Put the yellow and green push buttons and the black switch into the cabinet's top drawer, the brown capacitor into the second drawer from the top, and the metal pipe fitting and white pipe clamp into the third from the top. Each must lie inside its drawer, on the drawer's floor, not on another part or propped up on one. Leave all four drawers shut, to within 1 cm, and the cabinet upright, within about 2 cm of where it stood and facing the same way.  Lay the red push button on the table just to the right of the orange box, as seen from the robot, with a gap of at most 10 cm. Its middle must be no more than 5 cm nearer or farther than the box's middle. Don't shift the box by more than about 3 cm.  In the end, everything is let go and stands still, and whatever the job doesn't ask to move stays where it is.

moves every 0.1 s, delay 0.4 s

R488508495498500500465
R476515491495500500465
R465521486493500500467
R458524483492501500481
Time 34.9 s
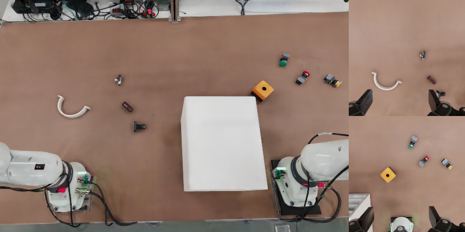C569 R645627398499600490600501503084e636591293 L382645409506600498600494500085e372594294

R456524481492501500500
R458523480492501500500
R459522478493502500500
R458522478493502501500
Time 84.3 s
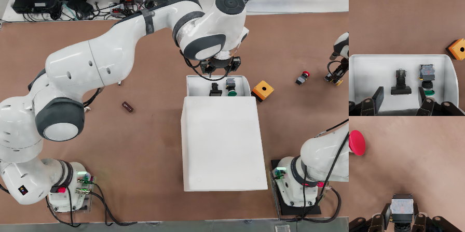C569 R713751407500600502569499572036e654613332 L540678363510599510599490503055e424620308

R466471484496505498490 L457501503502491500500
R462477483496506498490 L458502502502491501500
R461480483497506498490 L458504501502490501500
R461480482497507498490 L458505500501490500500
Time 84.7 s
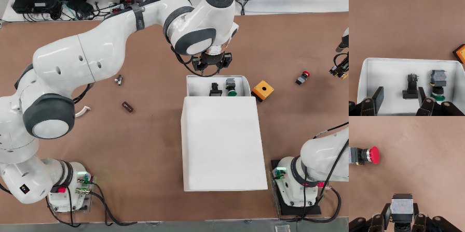C569 R708737407498600503569499572036e651606325 L532678366508599509599491508055e419615308

R463479482497507498490 L459507500501490500500
R463477483498507497490 L458509499502490500500
R462476483498507497490 L458510498502490500500
R462476484498507498490 L459511497502490500500
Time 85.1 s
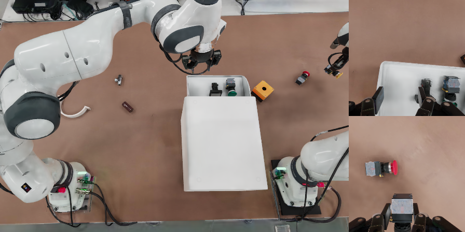C569 R695730405498600502572500569036e646600316 L523678368506599509599492513055e412610306

R461476485498507498490 L459512496502490500500
R462477486498507498490 L459513496502490500500
R463477486498507497490 L459514495502490500500
R462477487498507497490 L460516494502490500500
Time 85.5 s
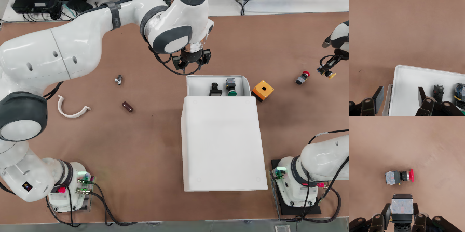C569 R682725401498600502576500565036e643596308 L514680370505599509598493519055e407605303

R462477487499507497490 L460517493502490500500
R463476488499507497490 L461518492502490500500
R464476487499507497490 L462519491502490500500
R464476487499507497490 L462520491502491500500
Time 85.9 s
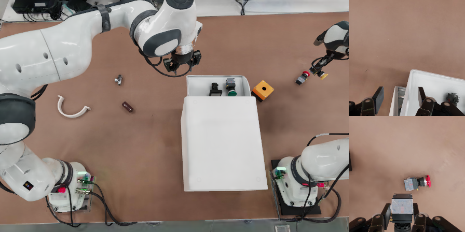C569 R669720397497600501580502561036e640593299 L505683370503600509596494526055e402602300

R465476488499507496490 L463520490502491499500
R465476489499507496490 L463521490502491499500
R465476489499508496490 L463521490502490500500
R465476490499508496490 L463520490502490500500
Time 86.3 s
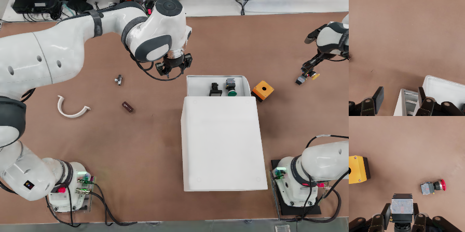C569 R655714394497600501583502556036e639591290 L497688370502600509595496532055e398599297

R465476490499508496490 L464520490502491500500
R465476491500507496490 L464520489503491500500
R465476491500507496490 L464520489503491500500
R465476491500508497490 L464521489503491500500
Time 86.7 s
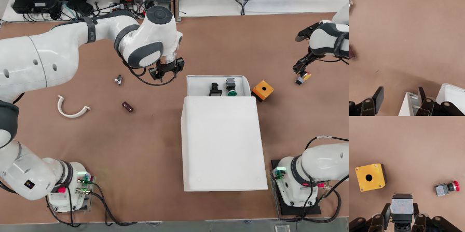C569 R641709391497600500585503552036e638590283 L490694369501600508593496537055e395597295

R464476491500508497490 L463520489502491500500
R463476492500508498490 L463520490502491499500
R461476492500508498490 L463520490502491499500
R460475493500509499490 L463520490503490500500
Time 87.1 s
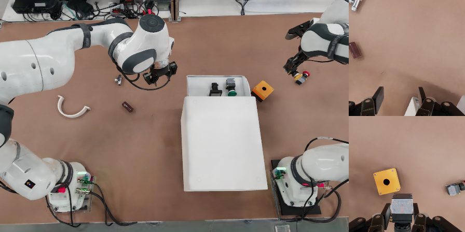C569 R628703388498600500588502548036e637590278 L483700368499600508590497543055e393596293

R459474494500509499490 L463520489503491500500
R459473495500509499490 L464519488503491500500
R458473496499509499490 L464519489503491500500
R458473496499509499490 L463519489503491500500
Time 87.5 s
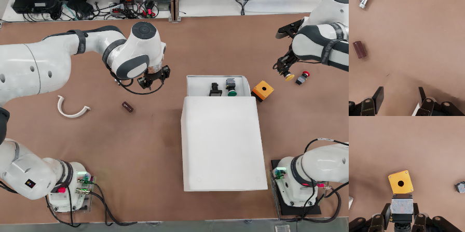C569 R616699384499600500590500543036e636590273 L476706367498600507588498548055e391595291

R457473497499509500490 L463519489503491500500
R457473497500508500490 L463519489503491500500
R458473497500508500490 L463519489503491500500
R457473497500509499490 L463519489503492500500
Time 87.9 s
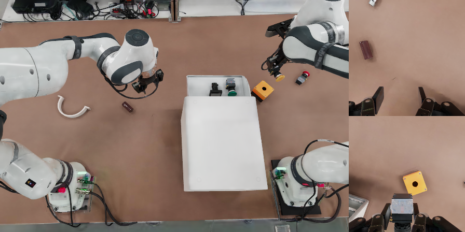C569 R603693380500600500593500538036e635591270 L469712365497600507584499554055e389594290

R457473496499509499490 L463519488503492500500
R456473497499509499490 L464519488503492500500
R455475497499509500490 L463518488503491501500
R454476499499509500490 L463518488503491501500
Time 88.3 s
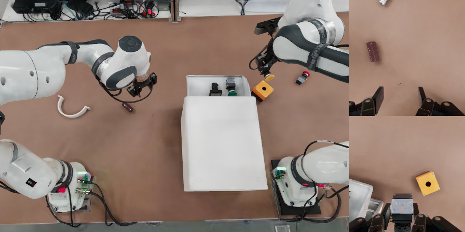C569 R590688378499600501594500533036e634591270 L461719364496600506581500559055e387594289

R454478500498509500490 L463518489504492501500
R452481501498509499490 L463518489504492501500
R450484502498509499490 L463518489504492501500
R449486502497509500490 L462517490504493501500
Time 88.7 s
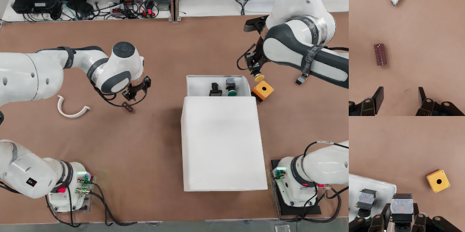C569 R577681374500600502596500528036e633591269 L454725363495600505577501564055e387594289

R448488502497508500490 L462517490504493502500
R448490502497509500490 L462518490504493502500
R448491503497509500490 L463518490504493502500
R448492502497509499490 L471513491505495502500
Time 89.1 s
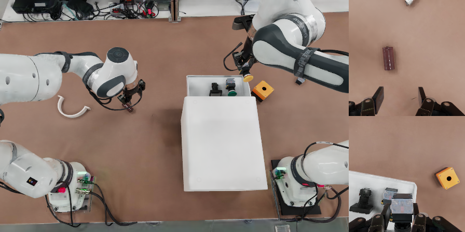C569 R566676371500600503597500523036e631591270 L448730362494600504573501568055e386594290

R447494503497509499490 L478507492505497502500
R448495504498509499490 L485503492504499501500
R449500505499508498490 L488501493504499501500
R451505506499508498490 L488500493504499501500
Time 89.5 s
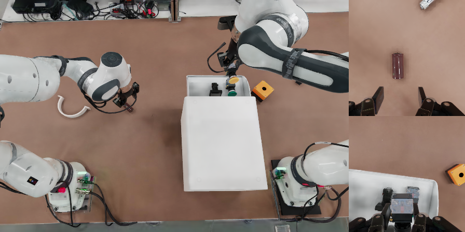C569 R552674367499600502598500517036e628591274 L441736361494600503568502573055e385594290

R453509507499508497490 L488500493504499501500
R464521510500507498490 L488500493504499501500
R474532513500506498490 L488500493504499501500
R482538516501505498490 L488500493504499501500
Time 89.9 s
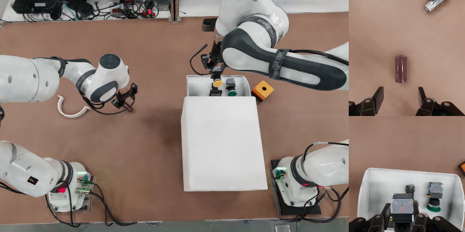C569 R536673363498600501599502511036e624591281 L438737360493600503567502574055e385594290

R489531516501504498490 L488500492503499501500
R492528514501504498490 L490499492
R495524513502504499490 L493499494
R496521513502504499490 L496499496
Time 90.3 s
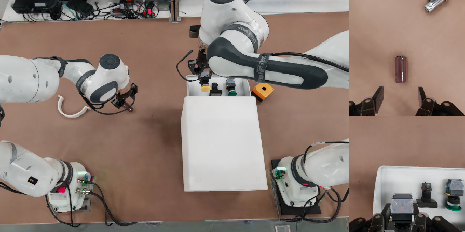C569 R526678360499600499600501508036e620592288 L438737361493600504567502574055e385594290

R497519512503503499490 L498500497
R497517512503503498490 L498500498
R496514512503503498490 L498500498
R496513512502503498490 L498500498
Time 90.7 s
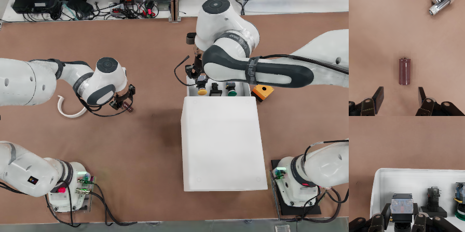C569 R524687361499600498600501507036e618593292 L436738359493600506566500575055e384593288

R495512512502503499490 L498500498
R495512512502503499490 L499500498
R496512512502503499490 L499500498
R496509512502503499490 L499500498
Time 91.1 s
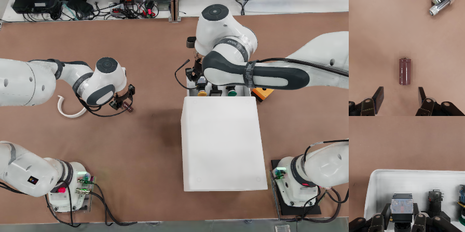C569 R525692361499600498600501507036e618593293 L436737359493600506566500575055e384593288

R496506512502503499490 L499500498
R496504512502503499490
R496503512503503498490
R496503512503503498490
